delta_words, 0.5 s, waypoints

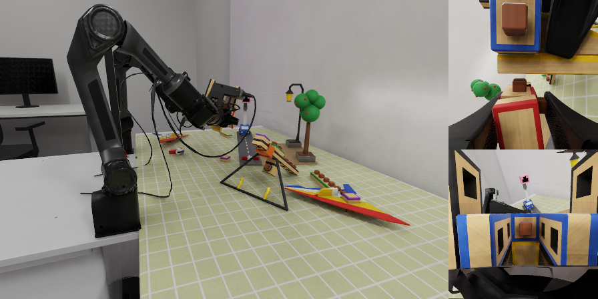R -13 126 812, 18 20 96, 95 24 -22, 31. L 2 131 876, 88 13 -45, -33 86 -39, 43. Camera 319, 0 28 96, 100 -1 0

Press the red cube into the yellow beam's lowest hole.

R right 0 close 31 L up 5 near 3 ccw 1 tipright 1 close 43
